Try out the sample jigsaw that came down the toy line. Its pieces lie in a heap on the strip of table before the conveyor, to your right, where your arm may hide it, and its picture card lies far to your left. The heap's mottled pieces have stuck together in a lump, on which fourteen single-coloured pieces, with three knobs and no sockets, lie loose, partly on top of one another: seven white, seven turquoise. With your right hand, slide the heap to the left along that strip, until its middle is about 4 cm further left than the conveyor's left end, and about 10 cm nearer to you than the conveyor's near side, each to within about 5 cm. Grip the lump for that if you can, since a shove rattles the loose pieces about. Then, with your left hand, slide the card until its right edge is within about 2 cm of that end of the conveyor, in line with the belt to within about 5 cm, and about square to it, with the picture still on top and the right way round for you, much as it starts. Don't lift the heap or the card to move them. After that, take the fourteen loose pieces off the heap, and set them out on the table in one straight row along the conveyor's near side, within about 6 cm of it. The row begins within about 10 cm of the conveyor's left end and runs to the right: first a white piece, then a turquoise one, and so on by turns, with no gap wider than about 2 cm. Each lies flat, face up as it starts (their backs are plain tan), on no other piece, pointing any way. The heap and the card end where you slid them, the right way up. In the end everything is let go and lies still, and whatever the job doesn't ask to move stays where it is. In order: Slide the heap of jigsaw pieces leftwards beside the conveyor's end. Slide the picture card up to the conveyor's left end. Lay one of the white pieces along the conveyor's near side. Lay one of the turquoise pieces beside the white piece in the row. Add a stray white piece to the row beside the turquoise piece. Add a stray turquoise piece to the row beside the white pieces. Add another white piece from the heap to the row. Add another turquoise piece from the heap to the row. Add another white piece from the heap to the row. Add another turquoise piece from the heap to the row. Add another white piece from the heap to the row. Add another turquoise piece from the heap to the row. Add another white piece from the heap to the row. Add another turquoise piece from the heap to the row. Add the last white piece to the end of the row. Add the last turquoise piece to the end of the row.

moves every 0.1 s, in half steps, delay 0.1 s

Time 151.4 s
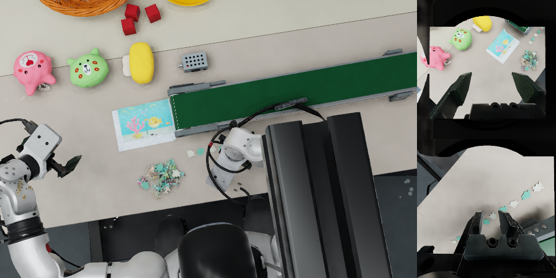C581 R513801288499600502412498547029e556738281 L426770292541576551578500437076e429736227

R370490460505516503500
R372490467507518504500
R372490467505518503500
R371492464505516503500
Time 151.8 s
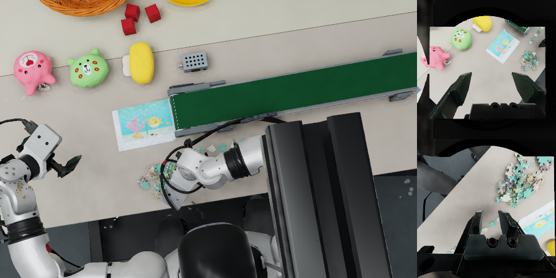C581 R489801278498600504414496551029e533744283 L426770292541576551578500437076e429736227

R384494469503516503500
R399494477503516503500
R428498490503516503500
R450504495503512503500
